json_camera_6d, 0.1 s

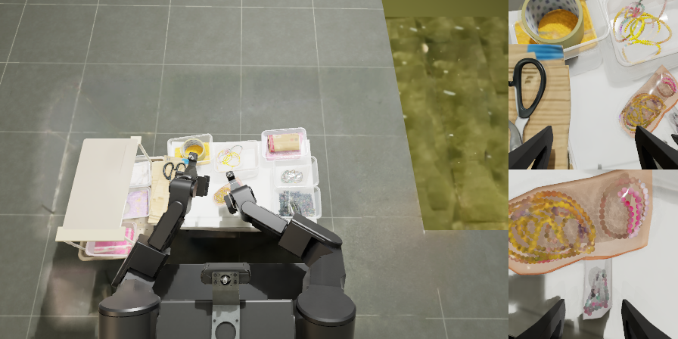R -56 125 1332, -8 23 97, 92 -36 17, 46. L -202 39 1247, 8 -12 99, 99 16 -6, 68. Camera 1311, 1 -38 -92
{"right": {"position": [-0.056, 0.125, 1.332], "rotation": [-0.390, -0.903, 0.181, 0.917, -0.363, 0.167], "gripper": 0.046}, "left": {"position": [-0.202, 0.039, 1.247], "rotation": [0.152, -0.980, -0.126, 0.985, 0.160, -0.059], "gripper": 0.068}}

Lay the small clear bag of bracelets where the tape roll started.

{"right": {"position": [-0.054, 0.123, 1.333], "rotation": [-0.388, -0.905, 0.174, 0.919, -0.365, 0.152], "gripper": 0.046}, "left": {"position": [-0.202, 0.039, 1.247], "rotation": [0.152, -0.980, -0.125, 0.985, 0.160, -0.058], "gripper": 0.068}}
